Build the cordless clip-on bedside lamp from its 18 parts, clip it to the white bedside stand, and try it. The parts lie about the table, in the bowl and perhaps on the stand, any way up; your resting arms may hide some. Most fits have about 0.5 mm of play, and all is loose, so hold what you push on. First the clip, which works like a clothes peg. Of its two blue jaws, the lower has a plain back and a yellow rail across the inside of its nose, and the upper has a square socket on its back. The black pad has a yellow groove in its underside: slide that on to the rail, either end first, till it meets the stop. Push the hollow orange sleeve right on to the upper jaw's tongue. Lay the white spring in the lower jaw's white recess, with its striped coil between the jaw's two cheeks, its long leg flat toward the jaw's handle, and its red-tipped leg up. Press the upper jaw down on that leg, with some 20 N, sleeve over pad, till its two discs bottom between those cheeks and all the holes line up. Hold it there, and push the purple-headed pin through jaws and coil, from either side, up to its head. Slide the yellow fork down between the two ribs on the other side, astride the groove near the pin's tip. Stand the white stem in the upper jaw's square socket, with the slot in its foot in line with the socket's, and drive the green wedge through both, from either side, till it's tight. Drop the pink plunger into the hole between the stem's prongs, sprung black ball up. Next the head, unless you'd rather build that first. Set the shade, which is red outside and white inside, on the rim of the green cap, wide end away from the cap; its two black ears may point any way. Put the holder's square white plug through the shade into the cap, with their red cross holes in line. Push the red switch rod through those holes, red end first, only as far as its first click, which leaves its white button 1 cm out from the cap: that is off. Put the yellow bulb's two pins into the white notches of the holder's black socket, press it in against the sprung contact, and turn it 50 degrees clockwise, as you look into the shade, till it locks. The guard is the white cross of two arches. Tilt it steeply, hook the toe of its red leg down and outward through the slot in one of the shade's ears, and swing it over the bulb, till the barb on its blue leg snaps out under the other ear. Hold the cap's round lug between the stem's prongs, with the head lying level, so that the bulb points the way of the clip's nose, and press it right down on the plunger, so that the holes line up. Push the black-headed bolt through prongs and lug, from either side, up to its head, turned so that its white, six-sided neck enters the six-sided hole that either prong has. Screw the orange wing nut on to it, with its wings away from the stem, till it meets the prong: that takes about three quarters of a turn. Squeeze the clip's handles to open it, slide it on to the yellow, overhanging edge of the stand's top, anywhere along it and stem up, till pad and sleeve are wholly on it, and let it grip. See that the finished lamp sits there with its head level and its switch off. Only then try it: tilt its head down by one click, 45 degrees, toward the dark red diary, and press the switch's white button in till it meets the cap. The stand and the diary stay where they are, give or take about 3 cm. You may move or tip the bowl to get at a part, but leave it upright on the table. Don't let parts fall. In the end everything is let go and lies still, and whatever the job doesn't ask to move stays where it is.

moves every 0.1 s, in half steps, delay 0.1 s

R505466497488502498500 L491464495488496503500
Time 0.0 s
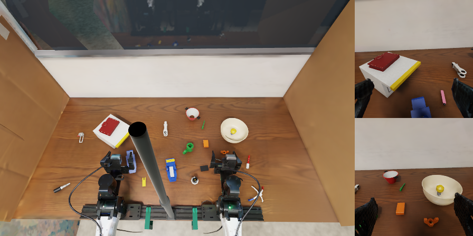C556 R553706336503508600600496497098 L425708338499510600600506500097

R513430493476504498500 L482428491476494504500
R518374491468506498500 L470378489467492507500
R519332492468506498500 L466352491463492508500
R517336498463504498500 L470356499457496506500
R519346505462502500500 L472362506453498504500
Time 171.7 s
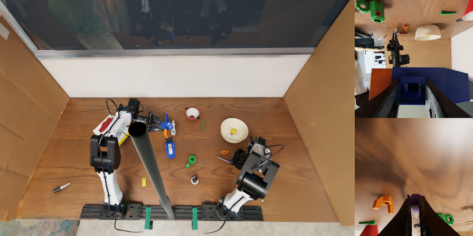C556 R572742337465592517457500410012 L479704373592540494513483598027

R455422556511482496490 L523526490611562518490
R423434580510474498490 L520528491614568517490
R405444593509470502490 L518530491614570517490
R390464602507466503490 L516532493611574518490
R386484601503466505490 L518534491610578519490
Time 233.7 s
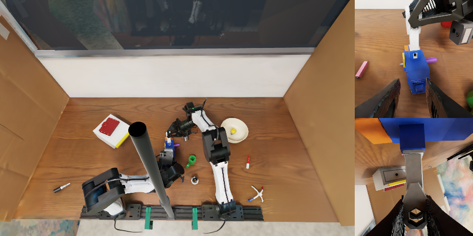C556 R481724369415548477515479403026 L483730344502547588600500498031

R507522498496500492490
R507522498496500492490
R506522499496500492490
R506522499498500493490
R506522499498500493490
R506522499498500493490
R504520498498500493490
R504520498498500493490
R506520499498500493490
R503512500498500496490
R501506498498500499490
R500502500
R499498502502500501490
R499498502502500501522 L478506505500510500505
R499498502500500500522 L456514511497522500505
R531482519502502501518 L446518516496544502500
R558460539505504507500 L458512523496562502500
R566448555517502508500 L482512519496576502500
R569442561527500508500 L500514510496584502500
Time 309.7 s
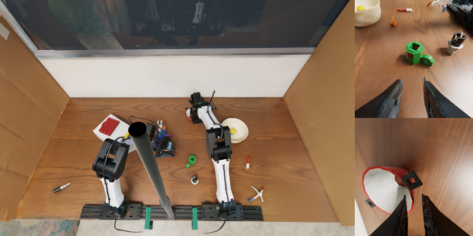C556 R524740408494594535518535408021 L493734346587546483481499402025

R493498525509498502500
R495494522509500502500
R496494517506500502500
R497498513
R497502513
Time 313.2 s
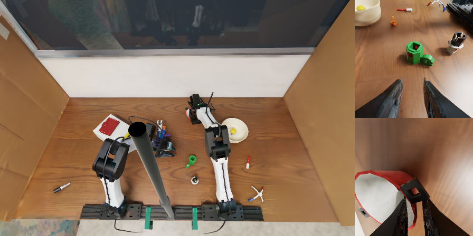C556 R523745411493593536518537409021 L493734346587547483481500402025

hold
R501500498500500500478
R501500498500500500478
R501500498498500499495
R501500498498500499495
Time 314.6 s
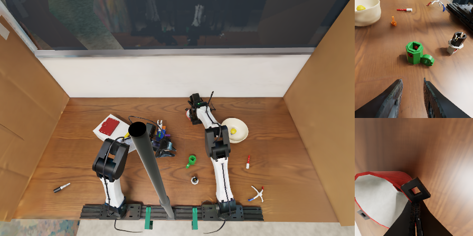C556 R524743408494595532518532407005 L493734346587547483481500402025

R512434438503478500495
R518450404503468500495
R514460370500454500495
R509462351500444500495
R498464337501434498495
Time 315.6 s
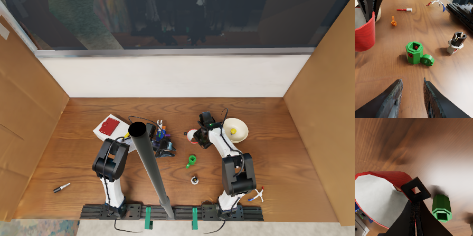C556 R527728355480596520566529431005 L493734346587547483481500402025

R492482366502438501495
R491484396504446501495
R490502446504462501495
R490518477504474501495
R493522489502484501495
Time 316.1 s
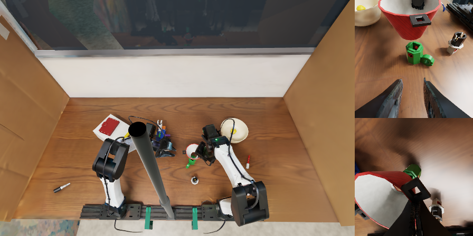C556 R526724338475595517583530453005 L493734346587547483481500402025

R496516486499488502495
R495514483497492500495
R495514483497494500495
R495514483496494502495
R497514485496494502495
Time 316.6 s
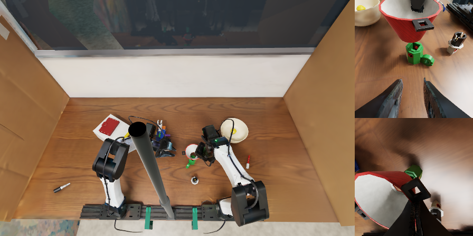C556 R526726338474595517584530455005 L493734346587547483481500402025

R499508489
R498504493
hold
hold
hold
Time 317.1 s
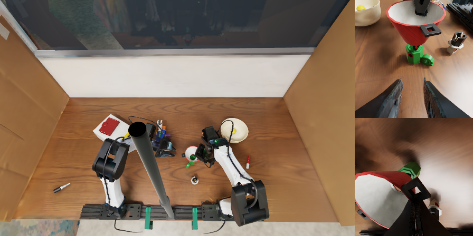C556 R525727336473595515585530457005 L493734346587547483481500402025

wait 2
R502506501500502500495
R503512503500504500495
R503516503499506502495
R504514501
R502514501496504502495
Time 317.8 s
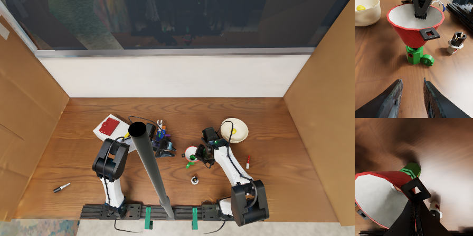C556 R525728336473595516585531457005 L493734346587547483481500402025

R502518501496506502495
R503522503496506502495
R503522500494506501495
R504516498493506499495
R504510501494506501495
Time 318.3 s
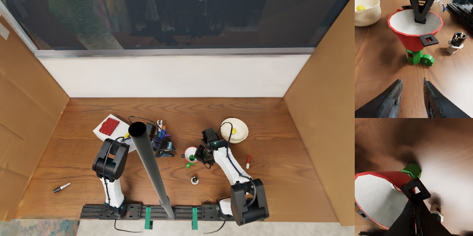C556 R525730337472595516585532458005 L493734346587547483481500402025

R504508501494506501495
R504508501494506501495
R504508501496506499495
R504506501496506499495
R504502501
hold
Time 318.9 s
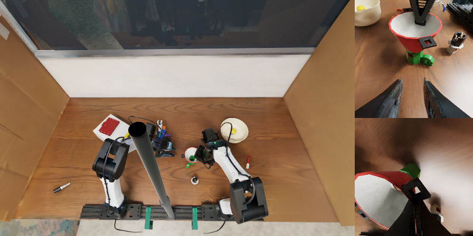C556 R525732337472595514584531455005 L493734346587547483481500402025

hold
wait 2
R499502502
R497508500
R497510500
R498514499
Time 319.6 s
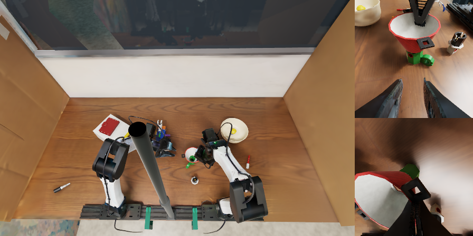C556 R525732337472595515583532454005 L493734346587547483481500402025

R499514494
R499512494
R499508494
R499508494
R499508494
R499508494
R499508494
R501508496
R501502496
R501496493498502499495
R501496493
R501496496
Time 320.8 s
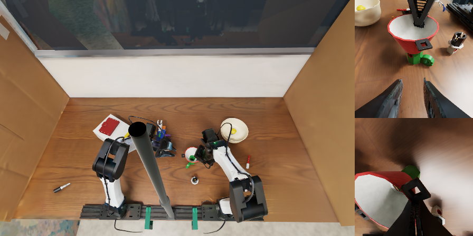C556 R525733337472595515582532453005 L493734346587547483481500402025

R501496496
R501496496
R501496496
R501496496
R501494496
R501494498
R500494500
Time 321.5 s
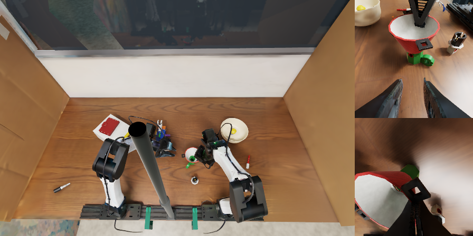C556 R525733336472595513582531452005 L493734346587547483481500402025

R499494502
R497494503
R497496503
hold
hold
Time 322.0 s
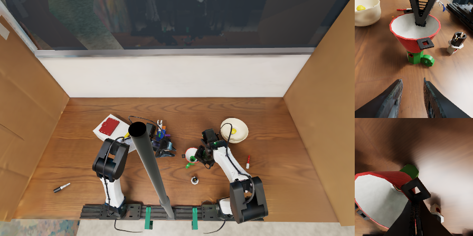C556 R525732336473595514582531453005 L493734346587547483481500402025

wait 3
R500504503
R500508503
R500508503
R501508498
R503510497
R503510497
R503510497
R503510497
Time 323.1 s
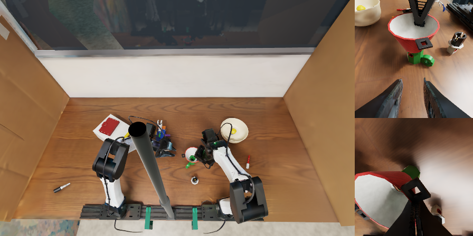C556 R525732337472595515582532453005 L493734346587547483481500402025

R501508496
R501508496
R503506497
R503506497
R501506496
R500506497
R500502497498502499495
R500500497500506500495
R501500496500508500495
R499500494500508500495
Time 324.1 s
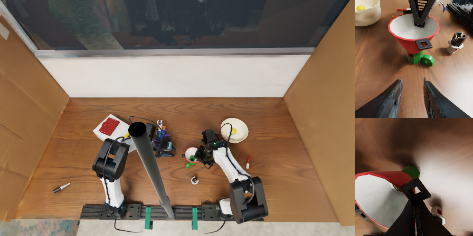C556 R525733337472595516581532452005 L493734346587547483481500402025

R499500494498506499495
R498500496
hold
hold
hold
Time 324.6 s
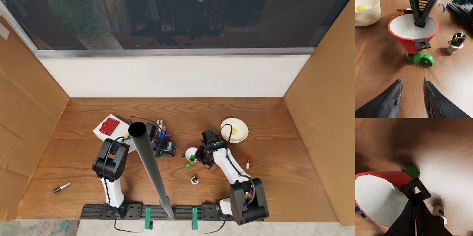C556 R525733337473595517580532450005 L493734346587547483481500402025

hold
hold
hold
hold
R504488495499500502495
R503474493
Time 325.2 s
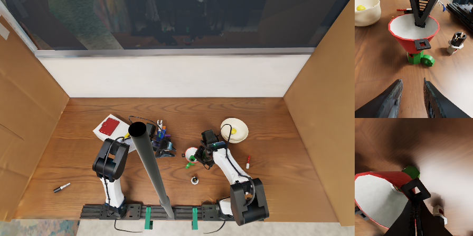C556 R525733336473595516580531449005 L493734346587547483481500402025

R501480498
R499486514507500503495
R495492522509500502495
R497494520509500502495
R497496516507500501495
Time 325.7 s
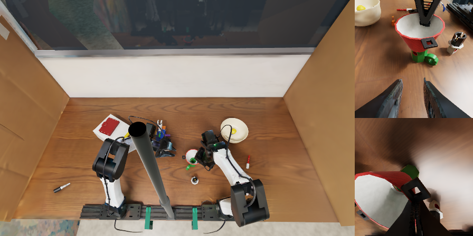C556 R525732334474596514580530449005 L493734346587547483481500402025

R497496513
R500496510
R500496510
R500496510
R501496508
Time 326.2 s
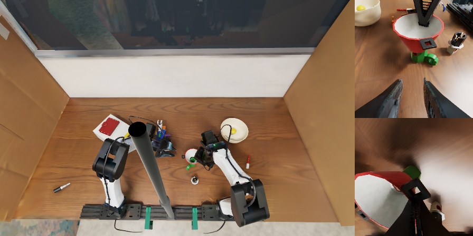C556 R525732335474595515581530449005 L493734346587547483481500402025

R501498506
R501498506
R502498504
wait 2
R500486500
R501476498
R505472491500504503495
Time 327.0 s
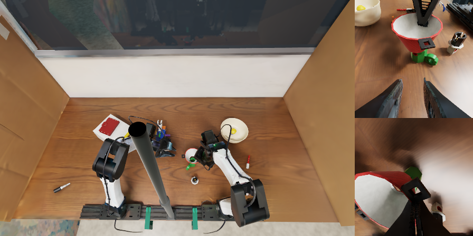C556 R525732334474595515581530449005 L493734346587547483481500402025

R502468494505506504495
R503468497506508505495
R502482501505506504495
R499496502503504503495
hold
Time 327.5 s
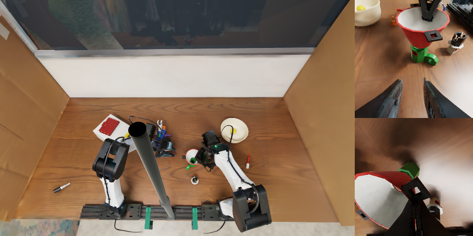C556 R526730333474595516580531448005 L493734346587547483481500402025

R500506500
R501514496
R502512494
R501508493
R501504496
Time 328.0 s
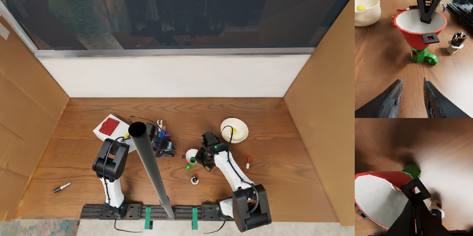C556 R525731333473595517579532448005 L493734346587547483481500402025

R501504496
R501504496
R501504496
R501504496
R501502496
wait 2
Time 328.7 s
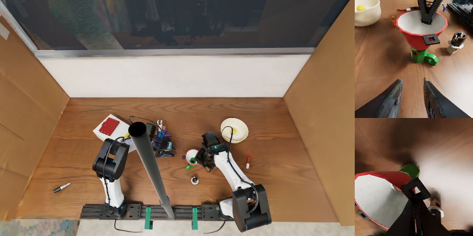C556 R526731333473595516579531447005 L493734346587547483481500402025

hold
R502504501
R503508503
R504510501
R503510500
R501508498
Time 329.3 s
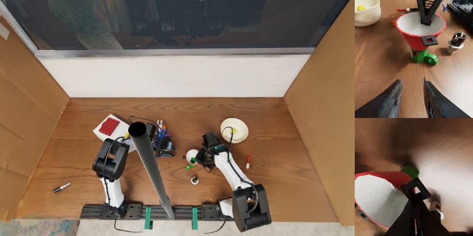C556 R526733333473595517579532447005 L493734346587547483481500402025

R500506500
R500504500
R500504500
R500504500
R500504500
R500504500
R501504498
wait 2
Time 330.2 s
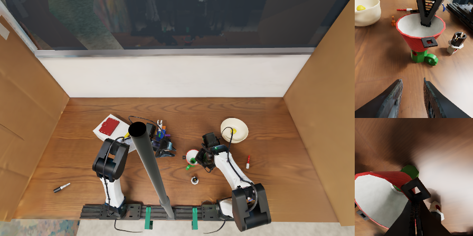C556 R526733333473595517578532447005 L493734346587547483481500402025

hold
hold
hold
R500502500
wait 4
R500500500500500500526
R500500500500500500526
R500500500500500500517
hold
hold
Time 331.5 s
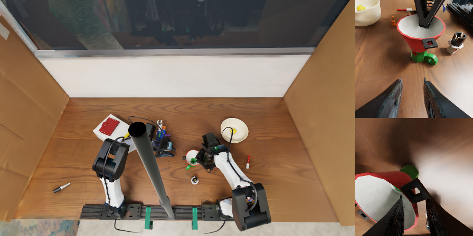C556 R526733333473595516579532447030 L493734346587547483481500402025

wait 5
R500464510507500503500
R502428520515498504500
R507408516515498504500
R507394523520498503500
R507402513517496504500
R508408506515492504500
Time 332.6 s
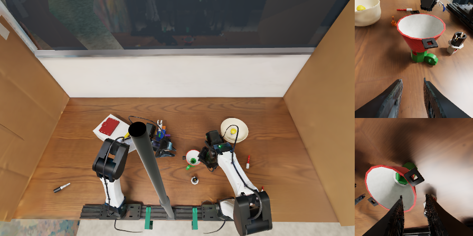C556 R529723331474595517579531447030 L493734346587547483481500402025

R496434502513474500515
R480460499512456494515
R470478489513430490507
R467484484517408485500
R467484481519394482500
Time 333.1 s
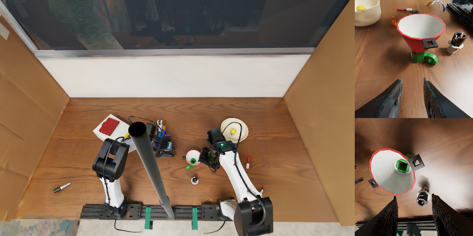C556 R528720327474596511591528471044 L493734346587547483481500402025

R468484479521384481500
R475498467516382480500
R481512457512380479500
R483512458513380477500
R484514459513380477500
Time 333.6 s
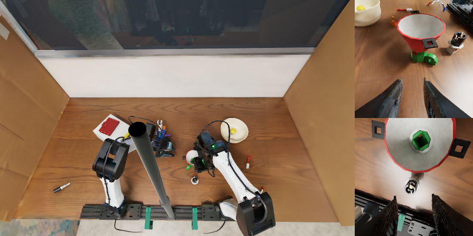C556 R522722319481598500589517542044 L493734346587547483481500402025

R486512460513382477500
R487512462510382478500
R490510471511400480500
R491510480509418482500
R499526489507448485500
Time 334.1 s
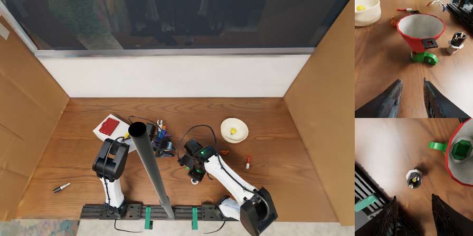C556 R518724312494600499542504590044 L493734346587547483481500402025

R505542494504470485500
R507534498500486490500
R505516497501492493500
hold
hold
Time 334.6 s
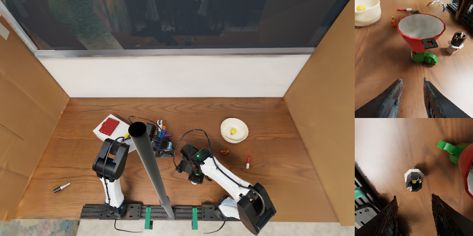C556 R519729312500600500532501595044 L493734346587547483481500402025

R497498497
R497498497
hold
hold
hold
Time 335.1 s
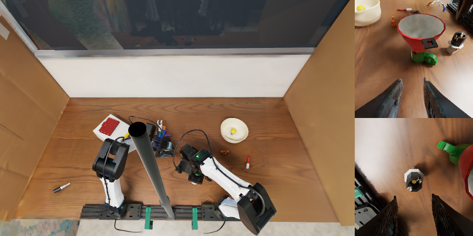C556 R519730312500600500530500595044 L493734346587547483481500402025

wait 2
R502520501499508502500
R503538503497512503500
R506536499496514502500
R507536495493514499500
R503534497494514501500
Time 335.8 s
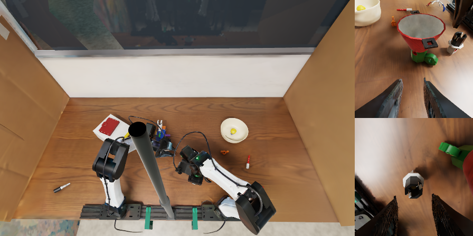C556 R519734312499600501532499595044 L493734346587547483481500402025

R501534496494512501500
R501530496494512501500
R501524496494512501500
R499522494496510499500
R499522494496508499500
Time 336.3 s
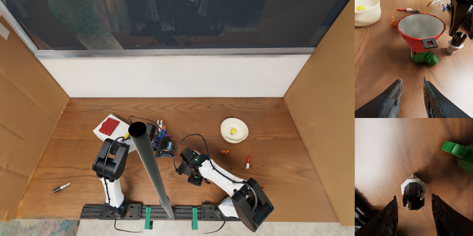C556 R519740312499600501535499594044 L493734346587547483481500402025

R501522496497506497500
R501522496497504497500
R501516496
R501510496
R501506498
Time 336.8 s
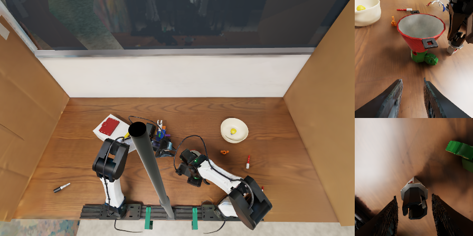C556 R519742312500600501535500594044 L493734346587547483481500402025

R501506498
R501506498498506499500
R501506498
R501504498
hold
hold
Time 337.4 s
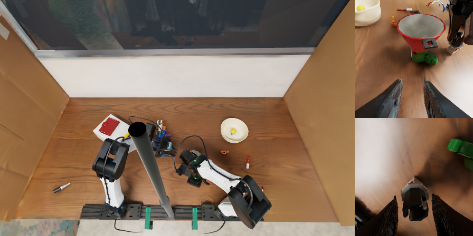C556 R519743311500600500537500593044 L493734346587547483481500402025

hold
hold
R500500500500500500460
R500500500500500500460
R498500499500500500474
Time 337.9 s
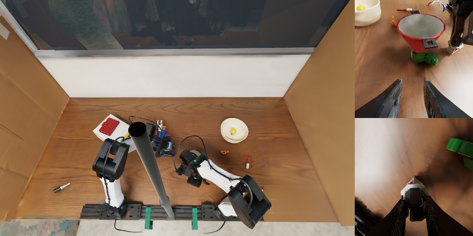C556 R519743312501600500538500593027 L493734346587547483481500402025

R498500499500498500473
R500500500500498500473
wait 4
R491454511506500505490
R482406522511500509490
R481364536516512513490
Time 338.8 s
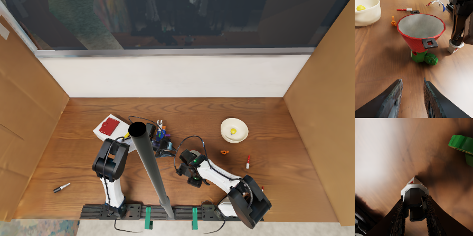C556 R521740309504600496538502593027 L493734346587547483481500402025

R476340555520524516490
R483342556512542510490
R487346561507558508490
R485360573508574509490
R486372578508586509490
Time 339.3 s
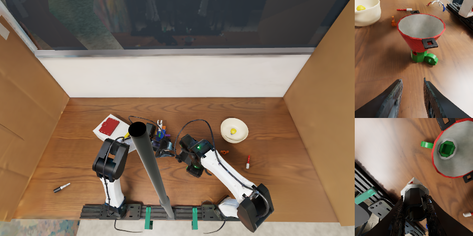C556 R518710318501600500558499581027 L493734346587547483481500402025

R491402578508594509490
R494426577508598509490
R498466573505598509490
R498490573507596511490
R506536553501586506490
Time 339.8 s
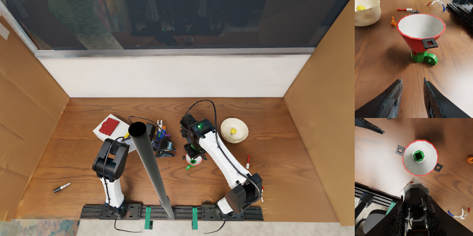C556 R518701332500600502593499537027 L493734346587547483481500402025

R510568542497578503490
R514590521493560502490
R514598508490544502490
R507586501495524503490
R501576496496512505490
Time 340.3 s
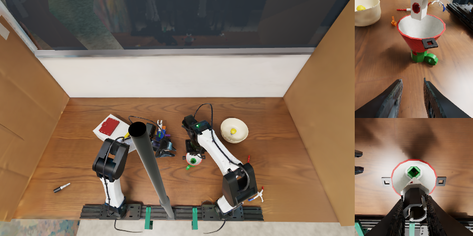C556 R519718339499600503600501504027 L493734346587547483481500402025

R499546494497506503490
R499520494496504502490
hold
hold
hold
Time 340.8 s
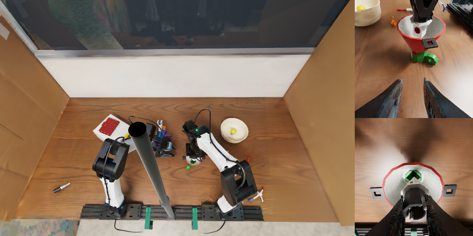C556 R519724338499600501600501503027 L493734346587547483481500402025

R497508500
R497514500501502498490
R500518497
R501514496
R500514497501500496490
R498514499
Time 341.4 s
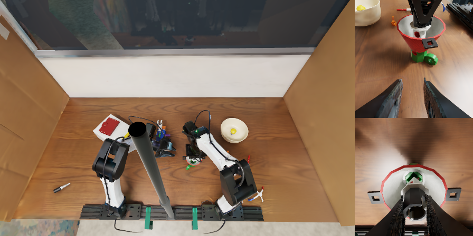C556 R519727338498600502600502502027 L493734346587547483481500402025

R498518499501502496490
R501516498
R503510500
R503504500
hold
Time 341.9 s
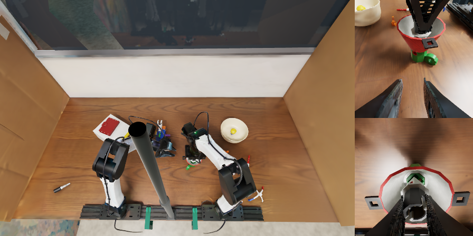C556 R518729337498600501600502501027 L493734346587547483481500402025

hold
R504500501
R504500501
hold
hold
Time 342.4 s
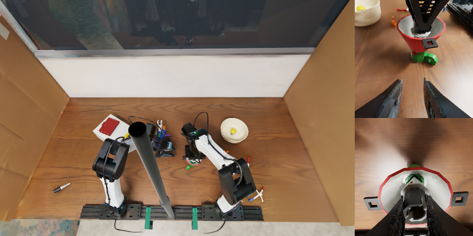C556 R518729338500600502600500501027 L493734346587547483481500402025

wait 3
R500502500
hold
R500504500
R500508500501500498490
R501510498
